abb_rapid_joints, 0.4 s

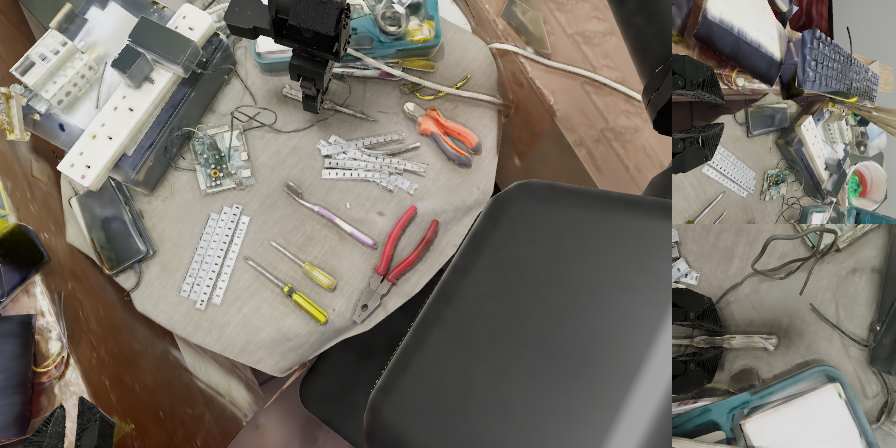R joints -76 -48 90 -81 -127 67 -44, 423 -263 15, 0 0 -100, 30 -95 0, 17. L joints -85 121 -87 -151 88 33 1, 347 279 242, 67 -38 -64, -50 -87 0, 22. Camera 172 29 779, 12 -16 -98, -81 -59 0
T_ROB_R: MoveAbsJ [-76.1,-48.2,89.7,-80.8,-126.9,66.9,-44.1], vmax, fine, tool0;
T_ROB_R: g_MoveTo 16.9;
T_ROB_L: MoveAbsJ [-84.7,120.7,-87.0,-151.0,87.8,32.7,1.2], vmax, fine, tool0;
T_ROB_L: g_MoveTo 22.0;

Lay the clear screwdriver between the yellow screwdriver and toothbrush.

T_ROB_R: MoveAbsJ [-76.4,-48.6,89.6,-81.2,-127.5,67.3,-44.6], vmax, fine, tool0;
T_ROB_R: g_MoveTo 0.0;
T_ROB_L: g_MoveTo 21.8;
